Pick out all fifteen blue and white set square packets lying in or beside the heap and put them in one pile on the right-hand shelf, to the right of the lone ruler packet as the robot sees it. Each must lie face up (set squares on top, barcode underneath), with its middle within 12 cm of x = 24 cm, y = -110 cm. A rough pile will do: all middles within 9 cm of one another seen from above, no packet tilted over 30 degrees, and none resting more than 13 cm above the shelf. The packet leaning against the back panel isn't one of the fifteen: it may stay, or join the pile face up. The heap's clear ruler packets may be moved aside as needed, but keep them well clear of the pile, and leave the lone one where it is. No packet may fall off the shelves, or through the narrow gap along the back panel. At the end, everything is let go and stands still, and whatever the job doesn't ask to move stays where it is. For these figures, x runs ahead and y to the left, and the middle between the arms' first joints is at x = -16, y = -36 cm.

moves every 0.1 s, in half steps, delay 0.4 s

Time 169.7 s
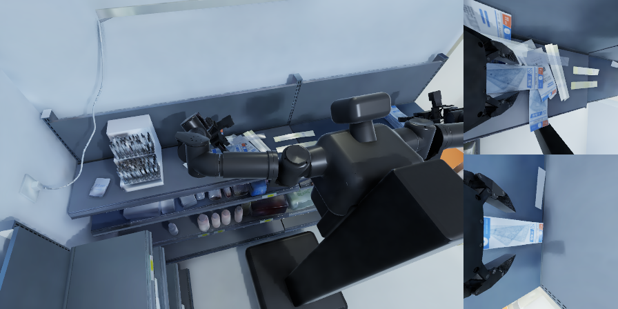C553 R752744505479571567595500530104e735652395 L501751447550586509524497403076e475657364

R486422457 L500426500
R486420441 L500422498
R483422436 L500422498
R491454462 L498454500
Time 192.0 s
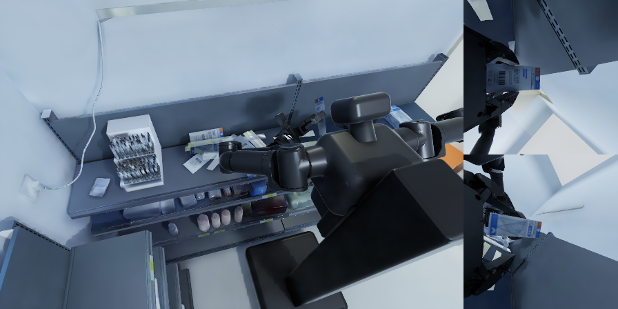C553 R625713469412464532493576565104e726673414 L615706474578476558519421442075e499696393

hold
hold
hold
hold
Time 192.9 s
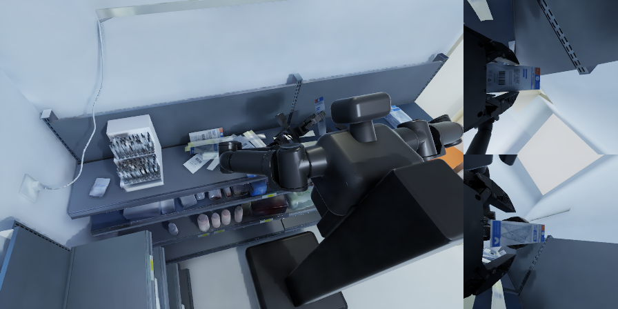C553 R619714464418456537485579560104e722683416 L615706474578476558519421442075e499696393

R472500495
R482500497500500500460
R492500499500500500460
R498502500500500498464
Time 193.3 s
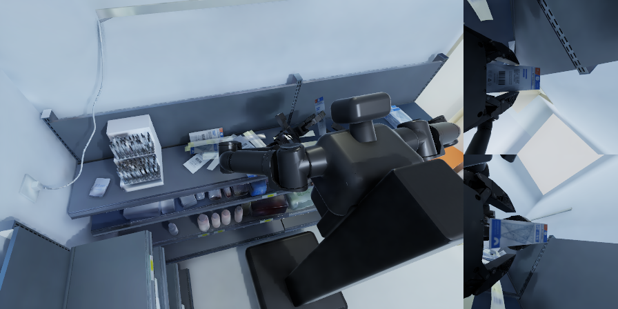C553 R614714463418456537485579560104e720684417 L616706474578476558519421442075e499696393

R498502500500500498480
R498500500500500500488
R498500500500500500488
R498500500500500500488
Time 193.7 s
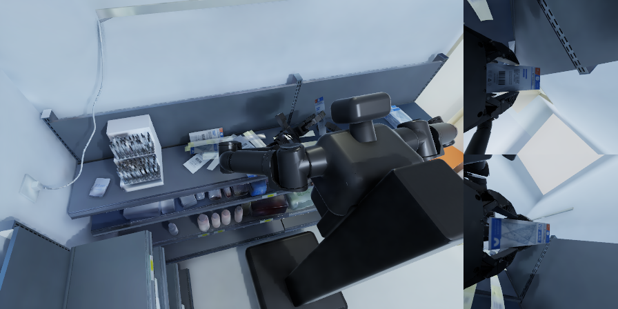C553 R612714463418456537485579560075e719686417 L615706474578476558519421442075e499696393

hold
L500500500500500500529
L498498500500500500529
L498496500500500500523
L496496499500500500510
R517482505 L472480495
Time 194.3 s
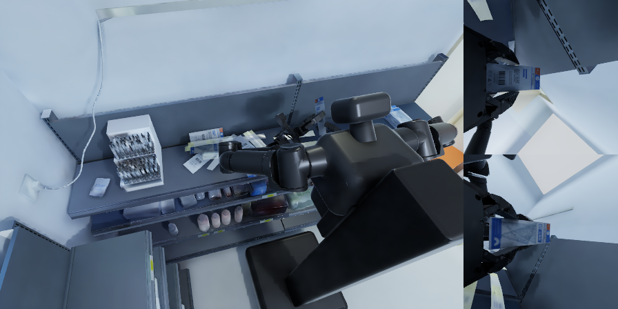C553 R612714463418456537485579560075e719686417 L615706474578476558519421442078e499696393

R535464508 L453462491
R550446513 L431444489
R554438514 L423436486
R535460510 L448458493
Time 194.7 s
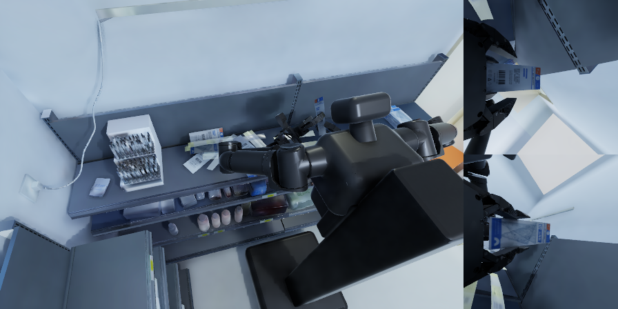C553 R613713463418457537485579559075e721683417 L615705473578477557519421442103e496694391

R511484504 L478482500
L498496500
L498496502
L498496502
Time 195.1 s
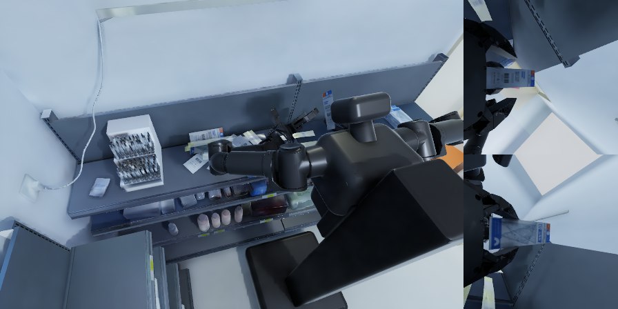C553 R622704465418457537486579560075e726675414 L603695471578476558519421442103e489688386

L498496502
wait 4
R511514508502500490490e505490495
R539552531502502466490e517466483
R595606568504510432490e528434467
R675646597506516401490e533406451
R772656617504526379490e530384438
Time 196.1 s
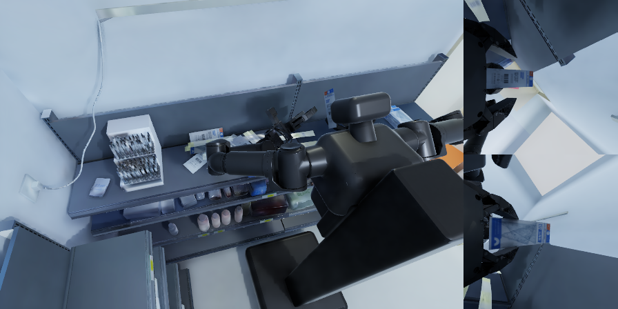C553 R623705466415461536489579560075e728670411 L602695471578476558519421442103e488686385

R695586580504522421490e515426460
R749558572501528417490e508422459
R858552563494538389490e502402445
R790512557500532421490e499426459
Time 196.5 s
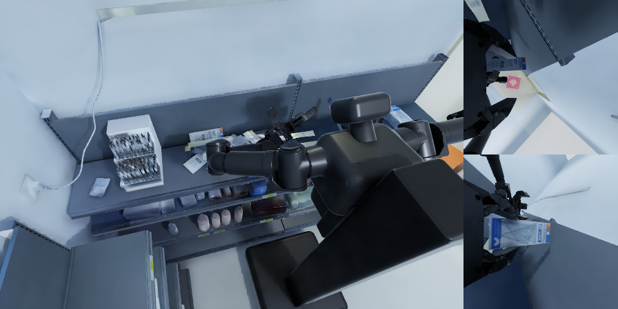C553 R653731482411515544541569560075e732657405 L602695471578476558519421442103e488686385

R764466526500530431490e494438464
R784452503496534424490e490436464
R716442509503528448490e491452472
R602462500502512476490e494478487
